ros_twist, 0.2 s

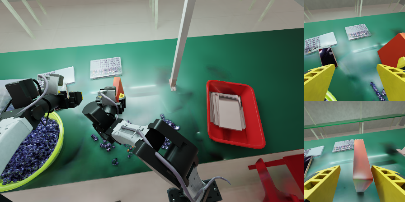R 462 35 149, 95 -16 -28, -19 -98 -8, 67. L 490 221 186, 75 -27 -60, -31 -95 3, 94. Camera 68 -68 705, 50 -11 -86, -21 -98 0

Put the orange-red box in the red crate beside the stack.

right_twist: {linear: {x: 0.004, y: 0.006, z: -0.036}, angular: {x: 0.02, y: -0.02, z: 0.01}}
right_gripper: {position: 0.061}
left_twist: {linear: {x: 0.000, y: 0.000, z: 0.000}, angular: {x: 0.00, y: 0.00, z: 0.00}}
left_gripper: {position: 0.094}
